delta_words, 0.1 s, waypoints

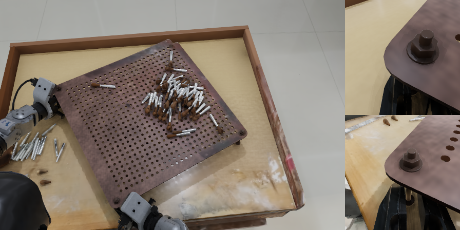R -135 765 205, -81 34 47, 51 0 86, 13. L -321 772 536, 45 43 78, 86 0 -50, 11. Camera 788, 0 86 52, 100 0 0

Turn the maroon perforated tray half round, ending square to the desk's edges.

R right 36 down 1 away 13 cw 2 tipright 1 close 1 L left 14 down 9 near 25 tipaway 1 tipright 1 close 11
